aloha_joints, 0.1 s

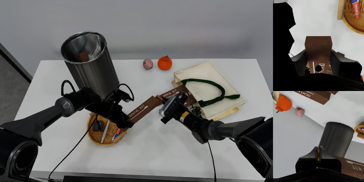R joints 26 114 -39 -10 -48 -19, 376 -33 176, 73 58 -35, -68 64 -36, 3. L joints -17 95 -53 -40 48 56, 272 115 185, 3 -52 -85, 73 60 -34, 44. Camera -9 7 851, 54 10 -84, 7 -99 -8
[-0.295, 1.666, -0.922, -0.693, 0.837, 0.980, 0.44, 0.459, 1.991, -0.684, -0.171, -0.832, -0.328, 0.03]

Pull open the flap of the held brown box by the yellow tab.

[-0.295, 1.666, -0.922, -0.693, 0.837, 0.979, 0.42, 0.468, 2.026, -0.655, -0.167, -0.906, 0.073, 0.00]
